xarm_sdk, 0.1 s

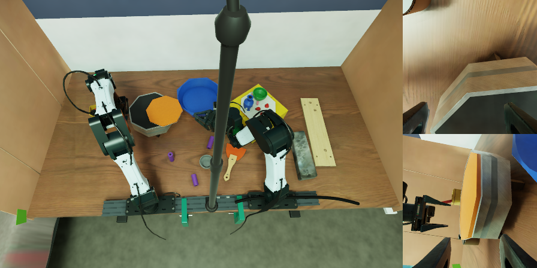R 369 46 117, 42 90 -12, 8 -17 -98, 38. L 361 366 140, 0 -9 -100, 100 8 -1, 62. Camera -189 46 992, 47 -1 -88, -4 -100 0
right.set_servo_cartesian([368.9, 46.2, 116.9, -97.1, -8.3, -24.1])
right.set_gripper_position(325)
left.set_servo_cartesian([360.9, 366.5, 140.4, -179.6, 5.2, 94.5])
left.set_gripper_position(528)

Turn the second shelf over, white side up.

right.set_servo_cartesian([372.7, 70.1, 113.9, -94.2, -4.1, -19.7])
right.set_gripper_position(321)
left.set_servo_cartesian([360.7, 366.4, 140.3, -179.6, 5.2, 94.5])
left.set_gripper_position(526)
